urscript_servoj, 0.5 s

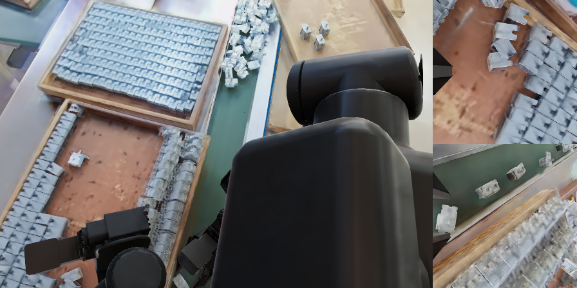R joints 23 -30 43 -140 10 54 15, 190 21 55, 36 61 -71, 86 -50 0, 39. L joints -93 16 -124 -125 155 -59 76, 365 27 143, 35 17 -92, 50 -86 3, 0. Camera 124 32 830, 9 -41 -91, -98 -22 0
servoj([0.4081, -0.5198, 0.7472, -2.4433, 0.1788, 0.9389, 0.2680]) # right
rq_move(161) # right
servoj([-1.6207, 0.2764, -2.1661, -2.1861, 2.7130, -1.0304, 1.3304]) # left
rq_move(255) # left

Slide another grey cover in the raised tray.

rq_move(159) # right
servoj([-1.6192, 0.2680, -2.1949, -2.1614, 2.7410, -1.0271, 1.2792]) # left
